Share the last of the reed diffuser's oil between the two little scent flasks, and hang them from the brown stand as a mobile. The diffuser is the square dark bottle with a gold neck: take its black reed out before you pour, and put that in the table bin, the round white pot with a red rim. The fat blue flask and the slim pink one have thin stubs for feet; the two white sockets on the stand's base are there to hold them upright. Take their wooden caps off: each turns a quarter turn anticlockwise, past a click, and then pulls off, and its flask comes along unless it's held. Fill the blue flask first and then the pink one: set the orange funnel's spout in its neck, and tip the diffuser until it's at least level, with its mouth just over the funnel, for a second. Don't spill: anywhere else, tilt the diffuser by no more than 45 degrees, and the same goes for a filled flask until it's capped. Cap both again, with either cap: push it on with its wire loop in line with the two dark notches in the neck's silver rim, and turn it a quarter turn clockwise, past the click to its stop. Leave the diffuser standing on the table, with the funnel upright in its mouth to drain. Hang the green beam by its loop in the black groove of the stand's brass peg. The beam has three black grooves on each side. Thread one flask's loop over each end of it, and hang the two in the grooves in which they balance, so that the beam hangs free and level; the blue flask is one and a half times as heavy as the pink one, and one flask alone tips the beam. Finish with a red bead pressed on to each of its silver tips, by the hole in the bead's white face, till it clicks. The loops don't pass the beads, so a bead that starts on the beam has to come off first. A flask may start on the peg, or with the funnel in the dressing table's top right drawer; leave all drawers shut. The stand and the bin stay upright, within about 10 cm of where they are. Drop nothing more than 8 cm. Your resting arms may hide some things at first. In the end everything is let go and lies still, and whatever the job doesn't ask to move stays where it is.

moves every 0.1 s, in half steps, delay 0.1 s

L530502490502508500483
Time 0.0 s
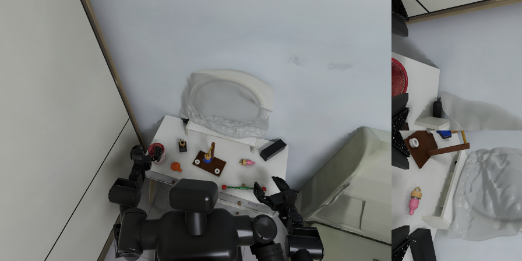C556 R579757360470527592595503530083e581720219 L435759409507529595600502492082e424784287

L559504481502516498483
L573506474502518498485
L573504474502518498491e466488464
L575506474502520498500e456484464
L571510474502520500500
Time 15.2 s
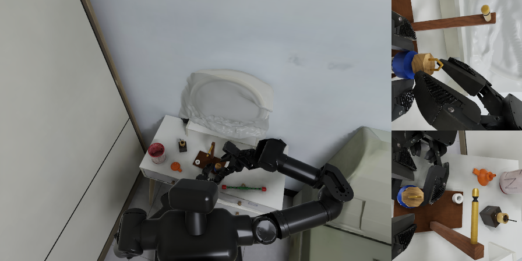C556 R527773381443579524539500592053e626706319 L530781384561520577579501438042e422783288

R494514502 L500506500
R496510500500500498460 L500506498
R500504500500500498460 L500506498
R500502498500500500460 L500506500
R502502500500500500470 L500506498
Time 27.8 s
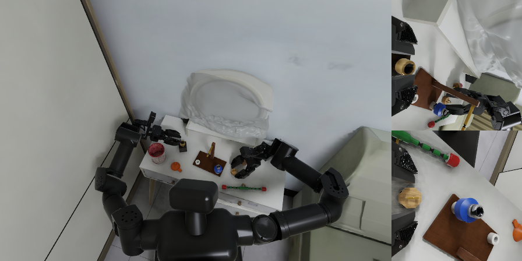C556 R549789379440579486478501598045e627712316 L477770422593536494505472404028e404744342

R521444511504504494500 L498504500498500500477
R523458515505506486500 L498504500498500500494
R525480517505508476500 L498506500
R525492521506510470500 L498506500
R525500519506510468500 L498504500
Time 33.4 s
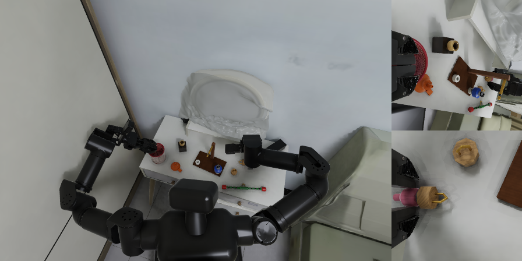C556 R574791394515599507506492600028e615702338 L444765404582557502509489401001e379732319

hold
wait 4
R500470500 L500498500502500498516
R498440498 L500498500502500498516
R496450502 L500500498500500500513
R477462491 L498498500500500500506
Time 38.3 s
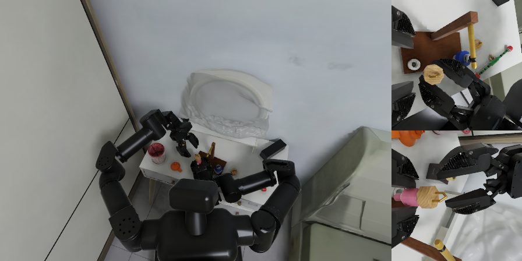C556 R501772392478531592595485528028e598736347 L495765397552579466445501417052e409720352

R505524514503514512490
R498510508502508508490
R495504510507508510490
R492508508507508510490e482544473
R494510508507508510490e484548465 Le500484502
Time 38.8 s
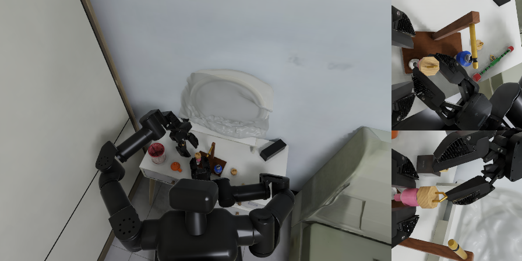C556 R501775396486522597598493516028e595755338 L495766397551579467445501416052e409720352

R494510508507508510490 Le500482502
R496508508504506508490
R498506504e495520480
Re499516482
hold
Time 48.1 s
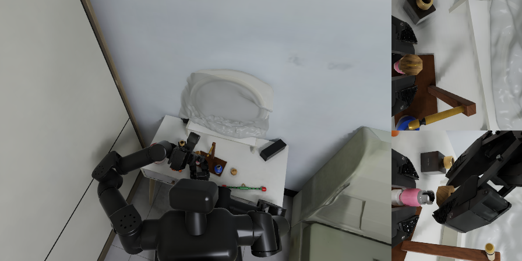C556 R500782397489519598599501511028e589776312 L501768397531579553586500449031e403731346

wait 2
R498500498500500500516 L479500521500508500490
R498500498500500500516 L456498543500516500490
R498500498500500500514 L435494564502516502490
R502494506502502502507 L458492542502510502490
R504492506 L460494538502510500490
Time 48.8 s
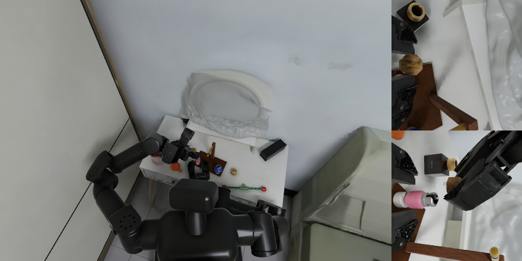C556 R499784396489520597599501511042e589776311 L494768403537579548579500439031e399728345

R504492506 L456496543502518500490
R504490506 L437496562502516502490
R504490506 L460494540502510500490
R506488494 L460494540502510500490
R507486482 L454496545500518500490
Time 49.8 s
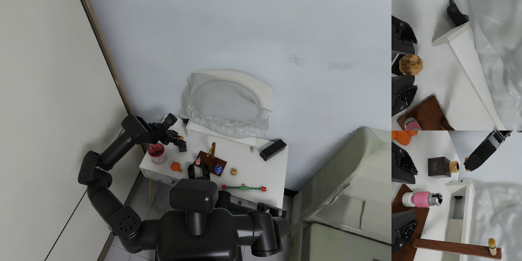C556 R500783390489520597599501511043e590776309 L476767422552578535558499419031e394722342

R505486484 L456504537502510504490
R504490498 L460518532502510502490
R506490506 L458528534500520500490
R506490506 L442536543500518502490
R504490506 L448544539500518502490
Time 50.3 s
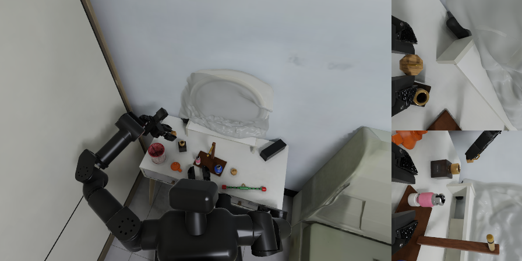C556 R500782386489521597599501511043e591776307 L464770432557578528544500410031e393718342

R504490506 L456552533500520502490
R504490506 L456558529500518502490
R504490506 L469542520500510502490
R504490506 L477536515500508500490
R504492506 L483534513500510500490
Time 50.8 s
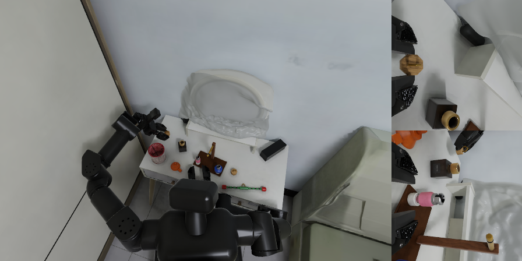C556 R500782386489520597599501511043e591776307 L455780438560578520531501405031e397720344

R502494504 L479538513498508502490
R502494504 L485532511498506502490
R502494504 L489522511
R502494504 L492516504500502500490
R502496504 L496514500
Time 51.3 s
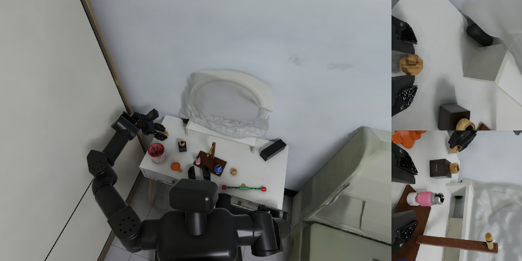C556 R500782386489520597599501511043e591776307 L451786441561578516525501403031e401723347

R502496504 L498516500
R502496502 L498518500
L498520500
L500518500
L500516502
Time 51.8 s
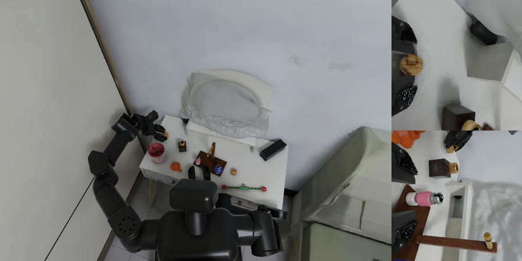C556 R500781386489520597599501511043e591776307 L451789441561577515524500403031e402724347

L498510502
L498506502
L498504500
hold
hold
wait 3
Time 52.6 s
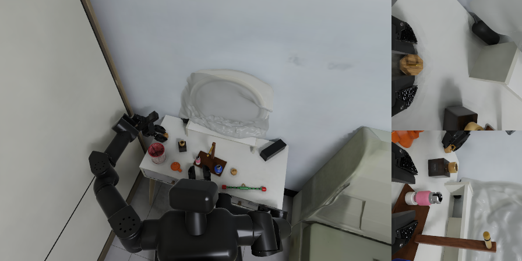C556 R500781387489520597599501511043e592776307 L451790441561578515524500403031e402725348

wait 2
R502488496495494514494 L500500502500500500515
R504474492490490529494 L500500502500500500515
R505466490488490535495 L500500500500500500513
R505468490488490535500 L500500500500500500507
R505468490488490535500e547464509 L492472498
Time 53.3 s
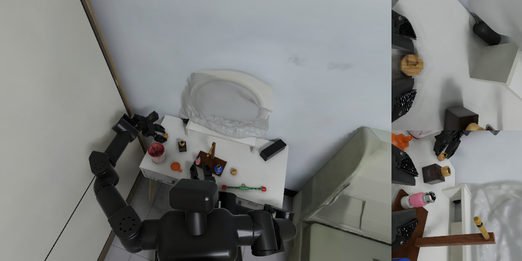C556 R501776385479523595596521516038e598772306 L451791441561578516524501403044e402724347

R505468488488490535500e549458517 L484444497
R501464488488488535500 L488424493500500508506
R501468486488488535500 L497420488499502514506
R505466490490490533500 L515424477497506522505
R507472490488490531500e541454510 L518432469498508528500
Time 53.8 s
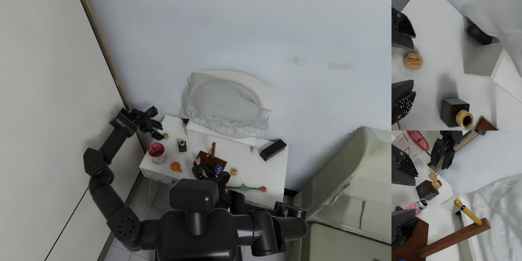C556 R502767383463524590583551521037e608763306 L449778438555582514524500403049e399717346

R506480494491494521500e529462518 L517452475497508520500
R502482492493494518500 L520466465499510516500
R497482488491492523500 L523476447497514518500
R504482492491492523500 L527472444499518516500
R504480492491492523500e524464505 L525476445499516516500
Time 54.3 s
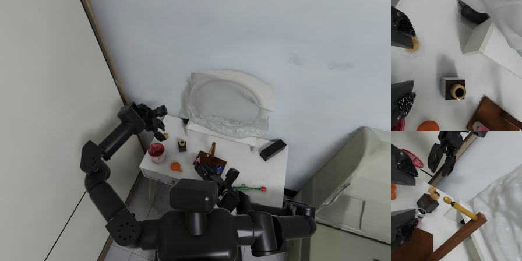C556 R503762381452522585569569521037e616755307 L454768428540591507514501401050e398708346

R504478492491494525500e524462505 L522484437497516516500
R501480490493492522500 L525486441499516514500e496490496
R501482490491492523500 L521500443499510512500e492500494
R504480492489492523500 L523514439499506510500
R504480492491494523500 L523520441499504510500
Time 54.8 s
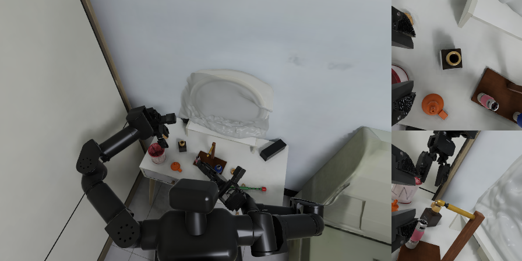C556 R504756379442517580551584520037e621747306 L460766413529596502503501400050e396705345

R506478492493494522500 L519526443499502510500
R504480492491492523500 L519534439498502508500
R504480494491494521500 L519536439498500508500
R504476494493494522500 L517536439496500508500
R504478492493494520500 L519530445498500506500
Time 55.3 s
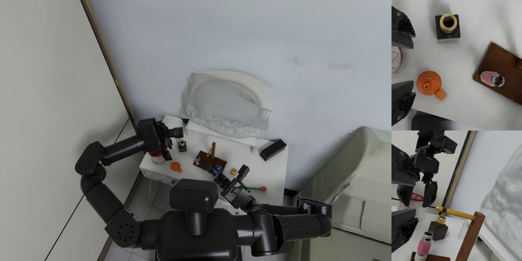C556 R505751378435511576534593516037e625740304 L463773400522598501503501400050e395706344

R506484494493496516500 L517528453498502504500
R502486496495496514500 L516522461498502504500
R502492498496498508500 L509512477
R502488496495496514500 L507504490
R504480492493492522500
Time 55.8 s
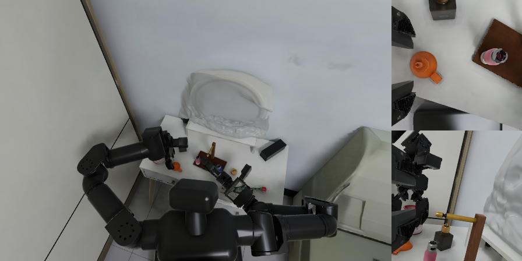C556 R505747376431504572519598512037e628733303 L467779390517599500502500400050e396709345

R504480492493492520500e512460497
R502486496497496510500
R500488496498498508500
R502490496495496512500 Le500486500
R502488496495496514500 Le500484500
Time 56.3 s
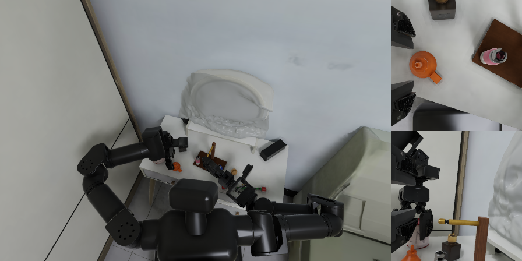C556 R506743375428498569505600508037e629727302 L467779390517599500502500400050e396709345

R502484496497496512500 L498496502
R502486494495496512500 L498498502
R502490498498496508500
R500496500
hold
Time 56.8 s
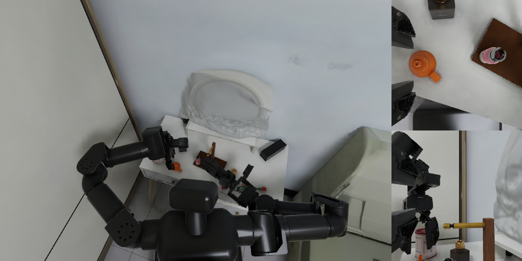C556 R506740374426493567495600504037e630722302 L467779390517599500502500400050e396707345

hold
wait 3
L502516502
L504528502
L504534500
L504526500
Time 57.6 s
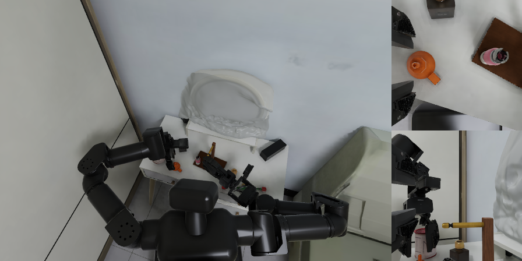C556 R507740374426493567495600504037e630722302 L467782390517598500502500400050e396709345

L504520500
L504516500
L504516500
L504516500
L504518500e502496502
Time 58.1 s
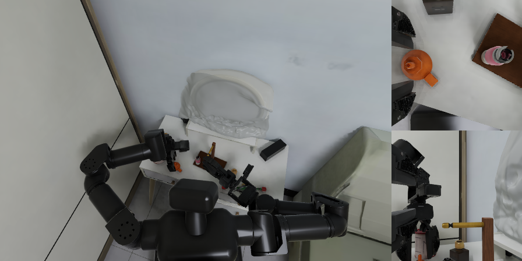C556 R507740374426493567495600504037e630722302 L468787390517598500502500400050e397711345

L502516500e502494502
L500506500500502500460
L500500500500502500460
L500500500500500500460
L498504500500500500467
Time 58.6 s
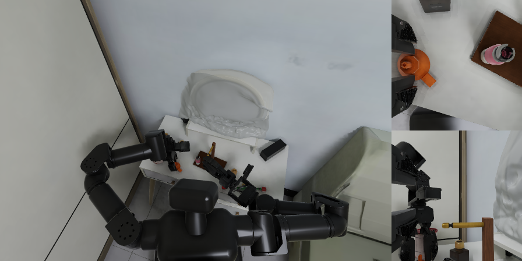C556 R507740374426493567495600504037e630722302 L469788390518598500501500400033e397710346

L498504500500500500468
L498504498500500502468
L498504498
L498504498
L498504498
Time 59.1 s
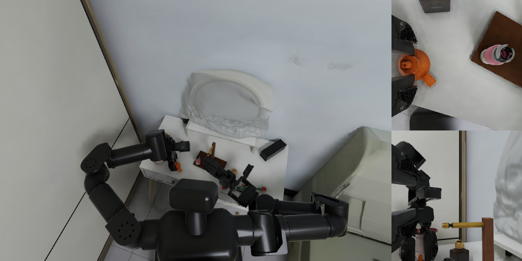C556 R507740374426493567495600504037e630722302 L469788390518598500501500400032e397710346

L498504498
L498504498
L498504498
L498504498
L498504498
L498498500500500500514
L498492500500500500505
L498494500
hold
L498500498500500500463
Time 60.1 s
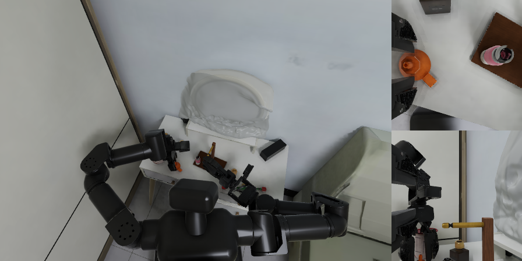C556 R507740374426493567495600504037e630722302 L469788391517598500501500400037e397710346

L498500498500500500463
L500500498500500500471
L500504498498500500474
L500504498498500500474
L500504498500500502474
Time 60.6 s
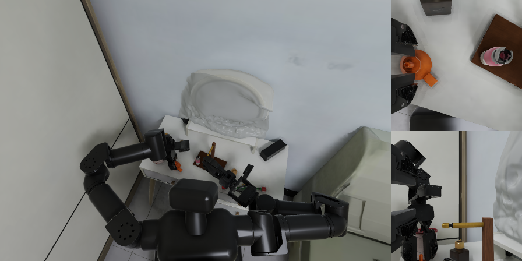C556 R507740374426493567495600504037e630722302 L469787391518598501501500400027e397710346

L500504496
L500504496
L500502498
L500502498
L500502496
L498502496
L498502498
L500504498
L500504498
L498502496
L498502496
L500502498
L500504496
L498504496
L498502498
hold
L500502498
L500504496
L498504496
L498502498
hold
L500502498
L500504496
L498504496
L498502498
L500472498
L500442498
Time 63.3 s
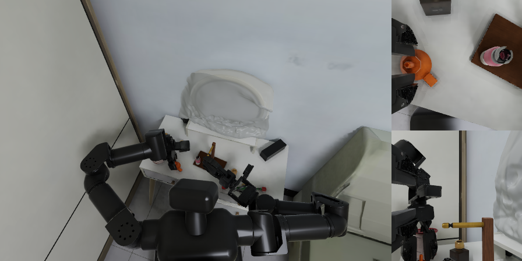C556 R507740374426493567495600504037e630722302 L469787391517598501501501400027e397710346

L502452502502500498490
L510464501511502487490
L516466495519502481490
L520460495525504475490
L524462493526504472490
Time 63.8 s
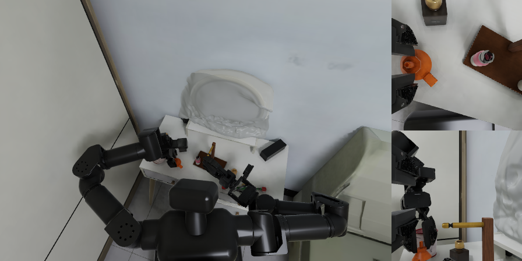C556 R507740374426493567495600504037e630722302 L471776391526596509501509400027e392708341

L522466491526504470490
L523464489528504470490
L520466491528504470490
L520466491526504472490
L518468491524502473490
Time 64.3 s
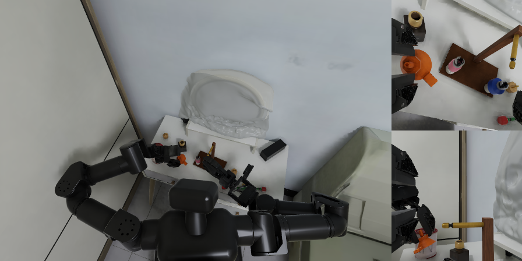C556 R507740374426493567495600504037e630722302 L476766390550581531503534406027e379714325

L519468489526504472490
L519470489526504472490
L520470491526504472490
L520470491526502472490
L517474489524502473490
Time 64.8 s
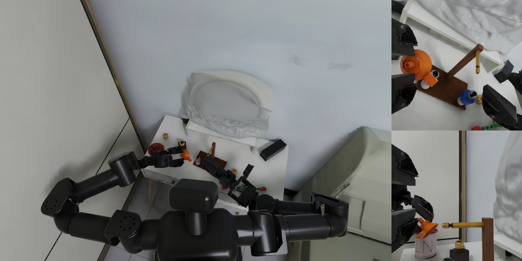C556 R507740374426493567495600504037e630722302 L482756389569555547512555417027e371716308

L519474487524504473490
L517474489524504473490
L517476489525504475490
L516476491525502475490
L518478491523504475490
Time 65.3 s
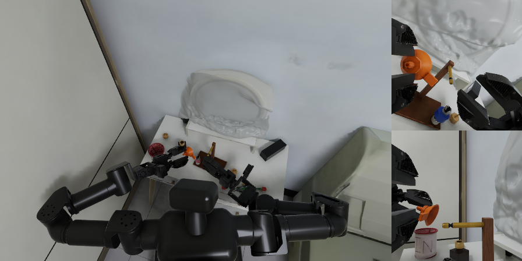C556 R507740374426493567495600504037e630722302 L487747387581524554525569432026e369718299

L514484493519504479490
L512488495515502483490
L508494496508500492490
L508496496506502494490
L508490498510502491490
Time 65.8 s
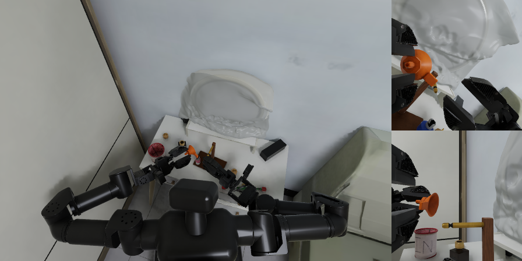C556 R507740374426493567495600504037e630722302 L490742386584504555535573442026e370721300

L508490498509502489490
L508492496508502492490
L508492496508502492490
L508492498508500492490
L504498498504500496490
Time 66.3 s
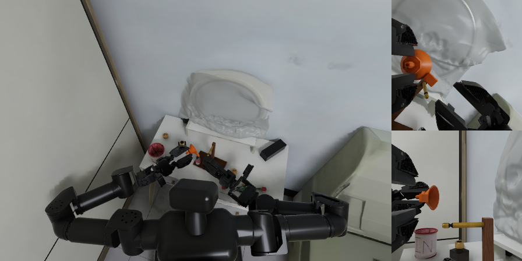C556 R507740374426493567495600504037e630722302 L491739385584493553540575447026e370723302

L502500498
L502502498
L502502500
R489498513
R481496521498500502500
R481494523
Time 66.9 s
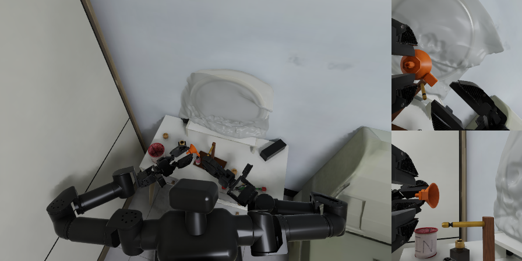C556 R505740376426493566494600504037e630724303 L492739385584491553541575448026e371724303

R487496519498498500500
R489498517
R489496513
R489496511
R491498511
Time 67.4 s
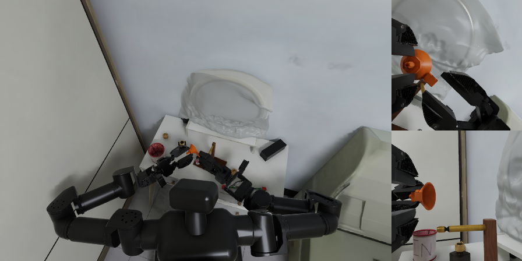C556 R501740379425494566494600502037e628731306 L492739385584491553541575448026e371724303

R491498511
R491498511
R494498508
R498500504502502500464
R500500502502502500464
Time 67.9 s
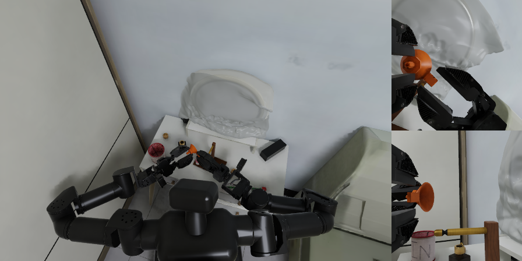C556 R499739381425493566494600503033e626734308 L492739385584491553541575448026e371724303

R500504500498500500473
R500500500500500500486
R500500498500500500486
R500500498500500500486
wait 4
L500500498500500500515
L500500498500500500515
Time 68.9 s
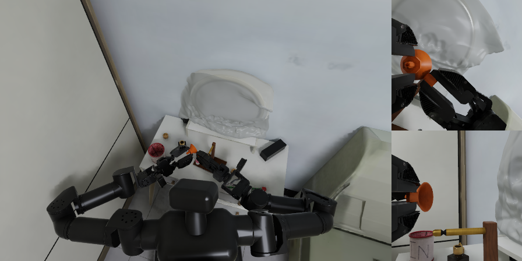C556 R499740382425494566494600503016e626735308 L492739385584491553541575448027e371724303

L500500500500500500513
L500498500500500500507
hold
hold
hold
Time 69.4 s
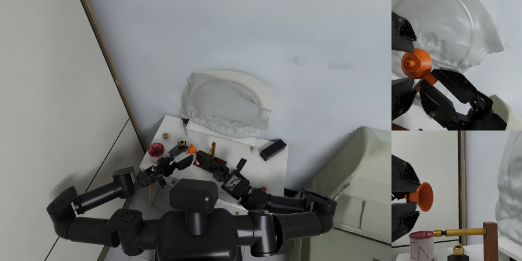C556 R499739382425493566494600503016e626734308 L492739385584491553541575448040e371724302

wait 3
L473502483
L448506469
L459508476
R530498494512492495490 L472518494496494494524
R557498489525484489490 L474524503491488490524
R552504499519490487490 L478526503492490494519
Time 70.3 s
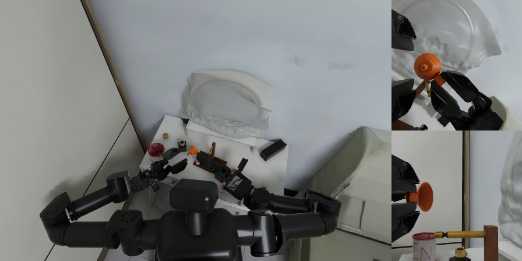C556 R503739380422491562495599509016e628728306 L484740381583489555544573448050e369721296

R552502499521490487490 L489534517485486491509
R562496491529484486490 L494544532479478483500
R568506500533484482490 L498556536477474481500
R558510501533486482490 L498556536477474481500
R542514504533486482490 L498556536475474479500
